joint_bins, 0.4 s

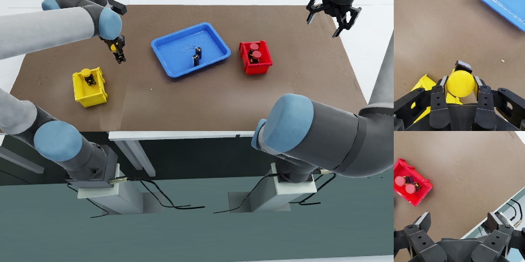R joints -205 -114 96 -73 -90 19, 332 -423 335, 2 -1 -100, -69 -72 0, 85. L joints -212 -95 122 -116 -90 0, 420 313 180, 0 0 -100, -54 -84 0, 37. Camera -297 -1 865, 44 -1 -90, -2 -100 0

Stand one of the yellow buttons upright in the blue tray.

128 128 128 128 128 128 255 101 172 94 117 128 101 0
